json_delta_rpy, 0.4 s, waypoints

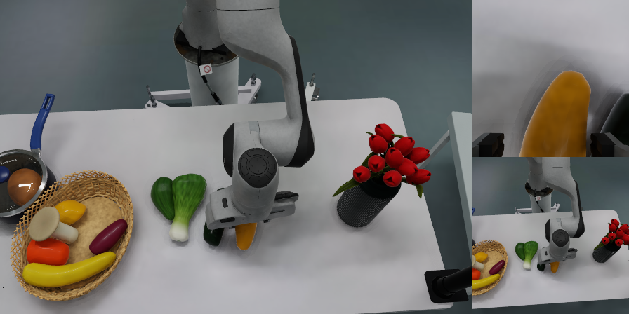R 585 311 53, 2 -1 -100, 48 -88 2, 70. Camera 894 368 967, -45 -13 -88, -30 96 1

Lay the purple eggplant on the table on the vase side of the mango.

{"arm": {"position": {"x": 17.5, "y": -66.1, "z": 52.6}, "rotation": {"roll": 5.0, "pitch": 0.2, "yaw": -14.5}, "grip": 0.83}}
